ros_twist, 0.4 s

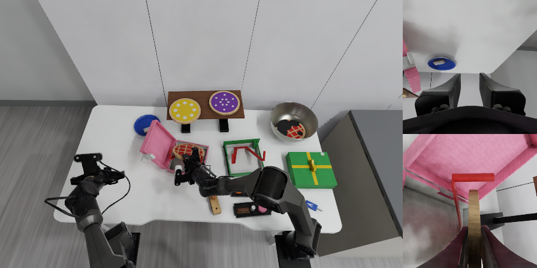R 324 97 99, 78 47 -42, 53 -12 84, 10. L 219 374 209, 66 14 -74, -15 99 5, 25. Camera -131 37 982, 54 -1 -84, -1 -100 0

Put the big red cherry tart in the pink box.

right_twist: {linear: {x: 0.011, y: -0.007, z: -0.030}, angular: {x: 0.01, y: -0.01, z: -0.02}}
right_gripper: {position: 0.000}
left_twist: {linear: {x: 0.000, y: 0.000, z: 0.000}, angular: {x: 0.00, y: 0.00, z: 0.00}}
left_gripper: {position: 0.025}
